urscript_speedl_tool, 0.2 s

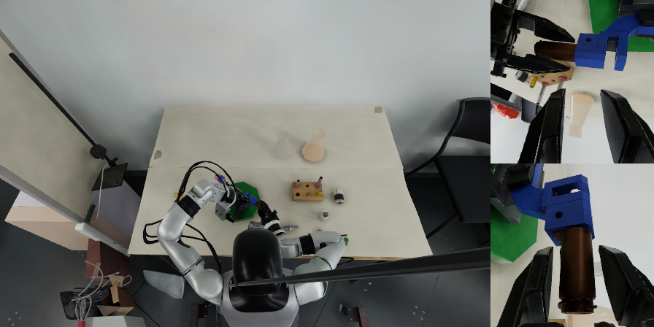R 33 949 404, -41 14 90, 16 -96 22, 35. L -24 875 400, 50 82 28, -69 19 70, 27. Camera 1053, -2 85 53, 100 3 0

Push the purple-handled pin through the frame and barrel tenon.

speedl(in_tool([-0.003, 0.007, -0.064, 0.00, -0.01, -0.01]), a=5) # right
rq_move(146) # right
speedl(in_tool([0.000, 0.000, 0.000, 0.00, 0.00, 0.00]), a=5) # left
rq_move(168) # left
